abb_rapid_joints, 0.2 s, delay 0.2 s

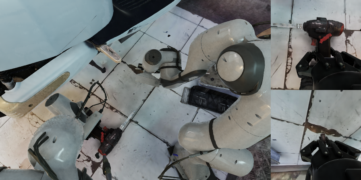R joints -49 21 46 -140 -81 159 103, 519 -290 64, 33 -14 -93, 57 82 9, 23. L joints 78 -21 -107 -154 -60 128 -15, 267 117 37, -34 -25 -91, -61 80 1, 57. Camera 52 -30 963, 38 -14 -92, -35 -94 0
T_ROB_R: MoveAbsJ [-48.7,21.3,45.5,-139.9,-81.1,159.4,103.2], vmax, fine, tool0;
T_ROB_R: g_MoveTo 23.2;
T_ROB_L: MoveAbsJ [77.6,-21.3,-106.7,-154.4,-59.7,128.4,-15.0], vmax, fine, tool0;
T_ROB_L: g_MoveTo 56.6;

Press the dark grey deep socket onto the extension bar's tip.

T_ROB_R: MoveAbsJ [-67.1,21.2,65.0,-146.8,-40.8,156.1,73.0], vmax, fine, tool0;
T_ROB_R: g_MoveTo 0.0;
T_ROB_L: g_MoveTo 16.0;
